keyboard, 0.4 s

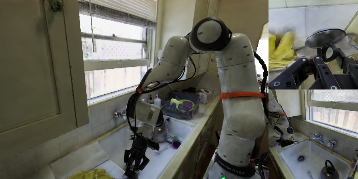R -12 532 459, -36 67 -65, 78 -17 -60, 31. Camera 614, 0 28 96, 100 -1 0

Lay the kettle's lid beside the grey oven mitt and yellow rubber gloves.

> d1 x31
